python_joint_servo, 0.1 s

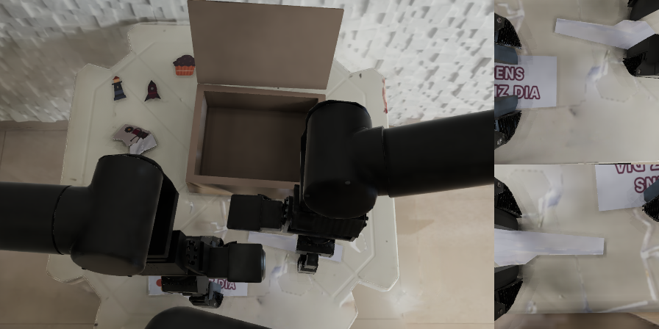R joints -100 -28 115 -119 -104 66 -21, 282 -98 11, 0 0 -100, 99 -12 0, 39. L joints -75 42 -90 -137 82 77 12, 227 56 21, -1 -26 -97, -100 4 0, 35. Camera 153 -4 843, 31 1 -95, 0 -100 -1
right.servo_j([-1.742, -0.491, 2.011, -2.084, -1.822, 1.147, -0.368])
right.gripper.move(0.039)
left.servo_j([-1.303, 0.733, -1.576, -2.392, 1.426, 1.336, 0.218])
left.gripper.move(0.035)

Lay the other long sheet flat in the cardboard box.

right.servo_j([-1.737, -0.494, 2.006, -2.084, -1.822, 1.151, -0.371])
right.gripper.move(0.020)
left.servo_j([-1.303, 0.734, -1.576, -2.392, 1.425, 1.335, 0.217])
